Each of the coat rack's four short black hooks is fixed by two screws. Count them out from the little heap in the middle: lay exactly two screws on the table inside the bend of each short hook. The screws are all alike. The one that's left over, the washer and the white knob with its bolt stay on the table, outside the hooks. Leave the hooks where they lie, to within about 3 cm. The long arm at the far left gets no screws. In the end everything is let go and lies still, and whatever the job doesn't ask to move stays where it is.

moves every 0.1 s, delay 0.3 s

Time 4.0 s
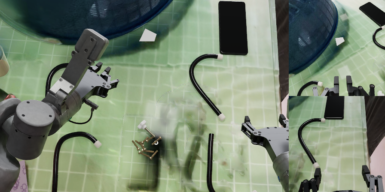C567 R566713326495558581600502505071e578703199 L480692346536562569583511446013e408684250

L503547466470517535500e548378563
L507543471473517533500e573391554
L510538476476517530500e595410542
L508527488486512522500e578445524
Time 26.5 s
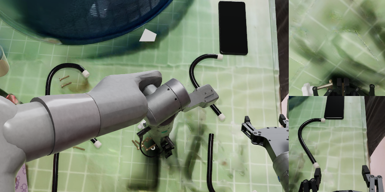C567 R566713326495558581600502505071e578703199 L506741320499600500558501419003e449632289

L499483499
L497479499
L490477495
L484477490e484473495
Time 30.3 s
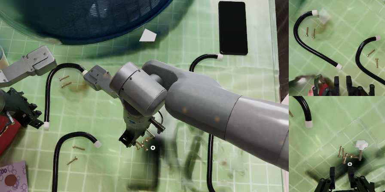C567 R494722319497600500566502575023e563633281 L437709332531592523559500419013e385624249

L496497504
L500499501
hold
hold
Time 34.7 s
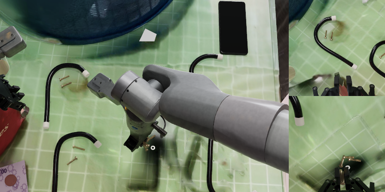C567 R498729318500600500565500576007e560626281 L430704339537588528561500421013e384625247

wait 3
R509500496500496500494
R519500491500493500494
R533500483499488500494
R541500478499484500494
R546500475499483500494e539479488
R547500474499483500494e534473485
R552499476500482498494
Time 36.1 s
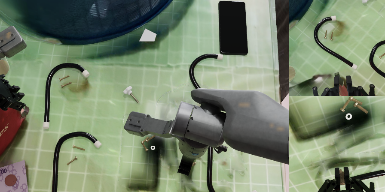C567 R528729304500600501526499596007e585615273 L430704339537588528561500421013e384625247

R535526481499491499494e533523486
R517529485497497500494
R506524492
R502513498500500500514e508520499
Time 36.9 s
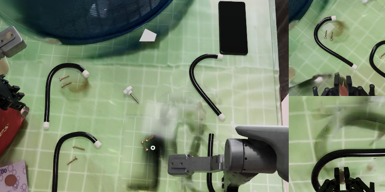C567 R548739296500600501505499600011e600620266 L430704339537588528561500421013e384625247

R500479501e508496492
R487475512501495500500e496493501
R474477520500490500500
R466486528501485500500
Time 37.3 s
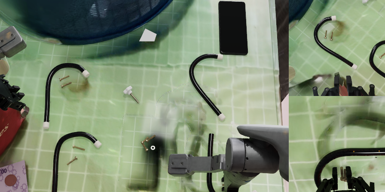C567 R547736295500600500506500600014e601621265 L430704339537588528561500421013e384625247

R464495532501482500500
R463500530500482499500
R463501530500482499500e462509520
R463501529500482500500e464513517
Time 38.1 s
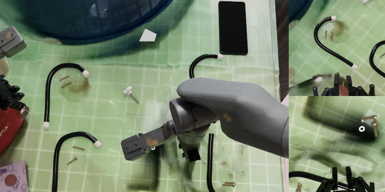C567 R521729315500600500464500593014e578620277 L430704339537588528561500421013e384625247

R481502516501492499500
R491502507500496500500e493510502
R498501502e501508501
hold
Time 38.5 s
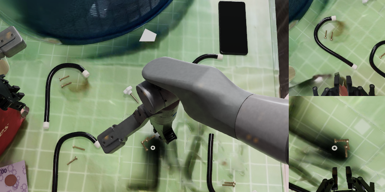C567 R508729324500600500445499584014e564623281 L430704339537588528561500421013e384625247

hold
hold
hold
hold
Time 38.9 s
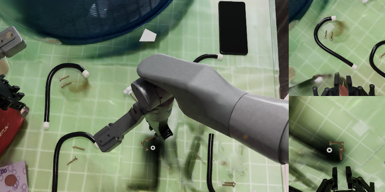C567 R507729325499600500443499582014e563625281 L430704339537588528561500421013e384625247

hold
R499510501
R498520501
R498526499
R500526499
R500518499
R500511499e502513500
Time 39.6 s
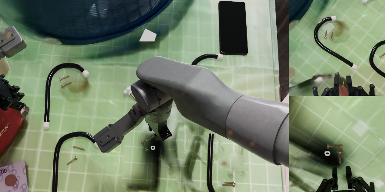C567 R506735326499600500443499582014e561629281 L430704339537588528561500421013e384625247

R500505500e503511500
R499504498
R499503498500500500486
R499503498500500500487
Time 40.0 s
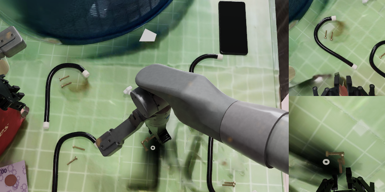C567 R507739326500600501443499582014e561633282 L430704339537588528561500421013e384625247

R499502498500500500494
hold
R500496498
R500491498
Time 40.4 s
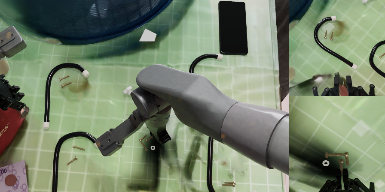C567 R506740326500600501444499583003e561634282 L430704339537588528561500421013e384625247

R499483500e506495499
R499478501e506493499
R498477500
R499478500
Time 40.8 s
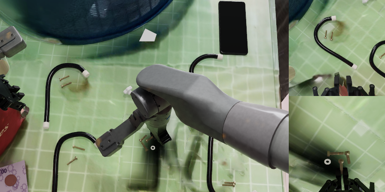C567 R507738326500600501444500583003e562633282 L430704339537588528561500421013e384625247

R499486500
R499495500
hold
hold
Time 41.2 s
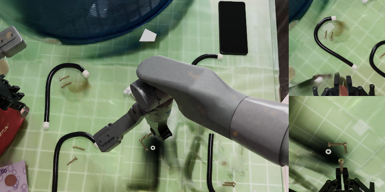C567 R506729326500600501444499583003e564630281 L430704339537588528561500421013e384625247

R506500508501498499498
R512499516504496497498
R524499530507493495498
R530499537509491495498
R535499543511491494498
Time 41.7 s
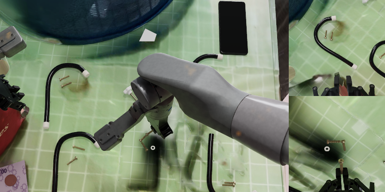C567 R508729328500600502442499582003e565629281 L430704339537588528561500421013e384625247

R536499543511491494498
R536499543511491494498
R536499543511491494498
R536499543510491493498
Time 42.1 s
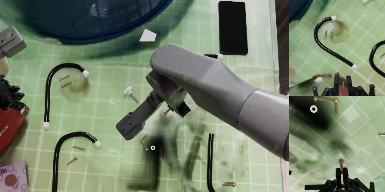C567 R520729345507598518430492571003e565628281 L430704339537588528561500421013e384625247

R536500542510491493498e507514500
R531511537508493495498e505523500
R525523529506495498498
R514525516503497499498
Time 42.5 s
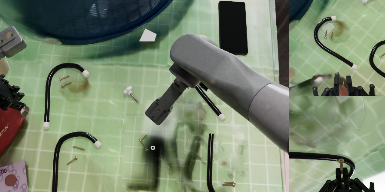C567 R535727364513593535420489558003e566631281 L430704339537588528561500421013e384625247

R506523504
R500513500500500499514
R501506499500500499508
R501500501500500500505e503505499
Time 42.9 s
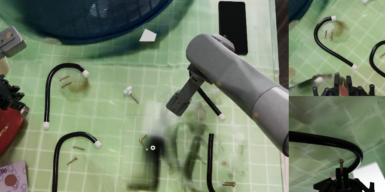C567 R541736372512591541417487554003e566638281 L430704339537588528561500421013e384625247

R501498501e504505499
R498488498
R497478497
R485474486497501502500
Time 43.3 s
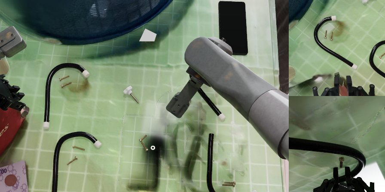C567 R541736372513590541417487555011e566639281 L430704339537588528561500421013e384625247

R473478472494503503500
R462488463491503504500
R460496460490503505500
R459501459490504505500e497502501
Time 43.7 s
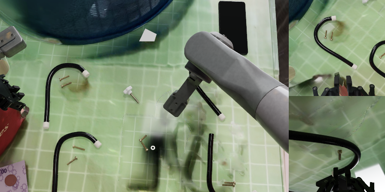C567 R538730367513592537419488557011e569636281 L430704339537588528561500421013e384625247

R459501458490504505500e495504501
R458503456489504506500
R459502456489503505500
R460502458489503505500
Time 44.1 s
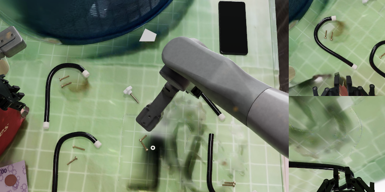C567 R524728351509597523423492564011e568633281 L430704339537588528561500421013e384625247

R461502459490504505500
R470502468492503503500
R478501476494501502500e490496501
R489501489497501502500e494494501
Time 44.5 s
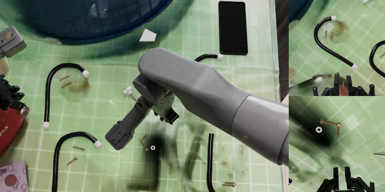C567 R506729331502600505429498570011e564635281 L430704339537588528561500421013e384625247

hold
hold
hold
hold
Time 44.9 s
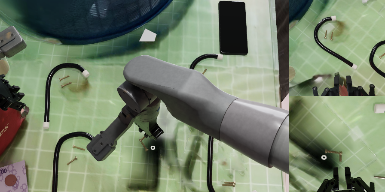C567 R501729325499600500430500571011e562634282 L430704339537588528561500421013e384625247

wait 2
R500509500
R499519500
R500525499
R500526498
R500518499
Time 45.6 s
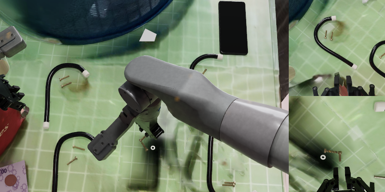C567 R501732326499600500430499571011e561636282 L430704339537588528561500421013e384625247

R500511498
R499505500
R500504499
R500503499500500499490
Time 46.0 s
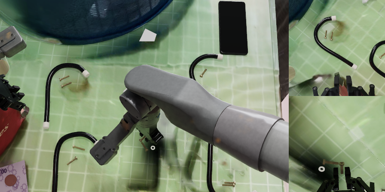C567 R501739325499600500430500571011e560640282 L430704339537588528561500421013e384625247

R500503499500500499490
R500502499500500500496
hold
R500496499e499493501
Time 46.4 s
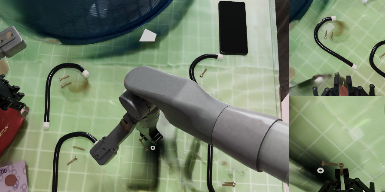C567 R501740326500600500430500571003e559640282 L430704339537588528561500421013e384625247

R500491499e499490501
R501483501
R500479500
R499477501
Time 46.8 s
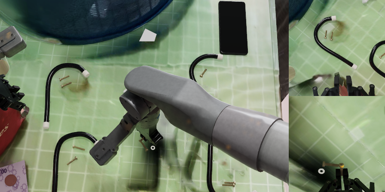C567 R501739325499600500430500571004e560638282 L430704339537588528561500421013e384625247

R498477500
R499486500
R499495500
hold
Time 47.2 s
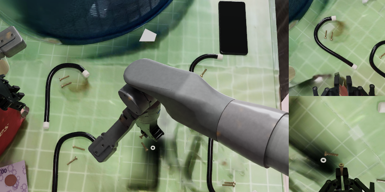C567 R501731325500600500430500571004e561634282 L430704339537588528561500421013e384625247

hold
R507500507502499499498
R515500514504498498498
R529500526508497496498
R538499534510496495498
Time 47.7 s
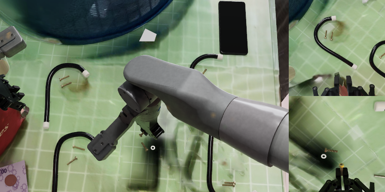C567 R501729326500600501429499571004e562632282 L430704339537588528561500421013e384625247

R543499538511495495498
R543499538511495495498
R544500538511496495498
R544500538511496495498
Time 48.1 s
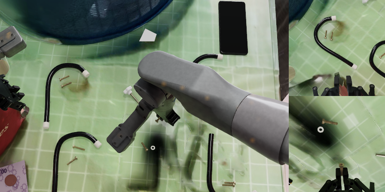C567 R514729339505599515425494566004e566631281 L430704339537588528561500421013e384625247

R545500538510496494498
R544499538510496494498
R539509534509496496498
R535520528507497497498
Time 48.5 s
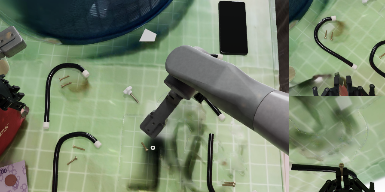C567 R529729353509595529421490560004e571630280 L430704339537588528561500421013e384625247

R522525514503499498498
R510523504
R501514500500500499514e499515500
R501506500500500499511e502510499
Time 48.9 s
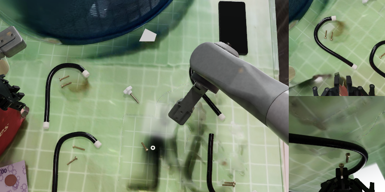C567 R543733366512591540417487554004e573633280 L430704339537588528561500421013e384625247

R499501500500500501508
R500498500
R500490500
R499482501
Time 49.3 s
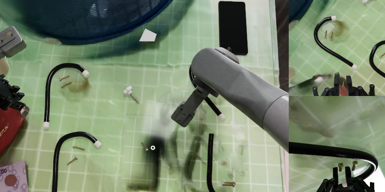C567 R544737366513590541417488554013e573637280 L430704339537588528561500421013e384625247

R500468500
R499459498
R499455493
R500457488
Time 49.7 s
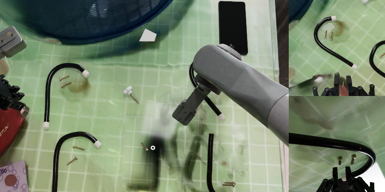C567 R545733366513591540417488554013e575635280 L430704339537588528561500421013e384625247

R500469488
R500478491
R500490494
R500496498
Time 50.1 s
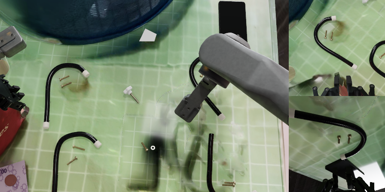C567 R545716362513590541417488554013e581624277 L430704339537588528561500421013e384625247

hold
hold
hold
hold
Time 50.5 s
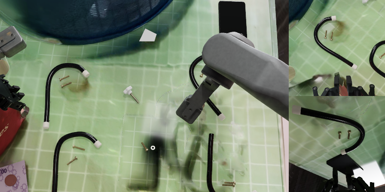C567 R545714360513590541417487554013e583621276 L430704339537588528561500421013e384625247

hold
hold
hold
hold
